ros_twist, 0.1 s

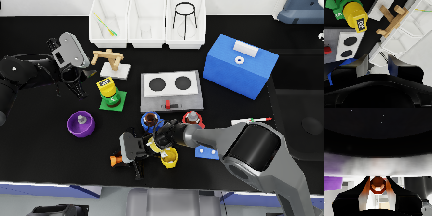R 175 183 15, -23 83 -51, -96 -27 -1, 29. L 377 248 230, 67 -35 -66, 73 49 48, 34. Camera -9 4 697, 48 6 -87, 4 -100 -4

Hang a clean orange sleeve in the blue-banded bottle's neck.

right_twist: {linear: {x: 0.000, y: 0.000, z: 0.000}, angular: {x: 0.00, y: 0.00, z: 0.00}}
right_gripper: {position: 0.000}
left_twist: {linear: {x: 0.000, y: 0.000, z: 0.000}, angular: {x: 0.00, y: 0.00, z: 0.00}}
left_gripper: {position: 0.036}
